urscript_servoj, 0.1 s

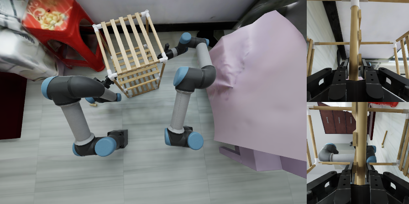R joints -190 -28 51 -22 -33 -90, 651 -70 267, -39 92 0, 0 0 -100, 23. L joints -180 -35 122 -267 -136 -90, 541 257 270, 70 -72 0, 1 0 100, 23. Camera 168 1 1104, 15 -4 -99, -6 -100 3
servoj([-3.3186, -0.4840, 0.8817, -0.3921, -0.5805, -1.5739]) # right
rq_move(186) # right
servoj([-3.1413, -0.6042, 2.1290, -4.6583, -2.3724, -1.5734]) # left
rq_move(187) # left

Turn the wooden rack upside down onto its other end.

servoj([-3.3186, -0.4877, 0.8809, -0.3880, -0.5806, -1.5738]) # right
rq_move(255) # right
rq_move(254) # left
